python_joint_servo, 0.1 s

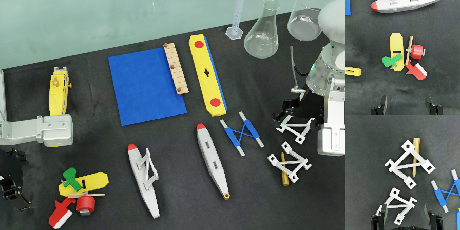R joints 96 42 -126 -65 -13 -49 43, 484 -295 49, 0 11 -99, 26 96 10, 69. L joints -69 50 75 -84 -1 26 -79, 453 250 96, 1 -21 -98, -100 -2 0, 71. Camera 98 64 821, 51 -12 -85, -23 -97 0
right.servo_j([1.680, 0.730, -2.205, -1.141, -0.235, -0.857, 0.758])
right.gripper.move(0.069)
left.servo_j([-1.210, 0.881, 1.305, -1.463, -0.012, 0.461, -1.376])
left.gripper.move(0.071)

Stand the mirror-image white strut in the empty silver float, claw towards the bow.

right.servo_j([1.672, 0.768, -2.163, -1.213, -0.428, -0.921, 0.642])
right.gripper.move(0.071)
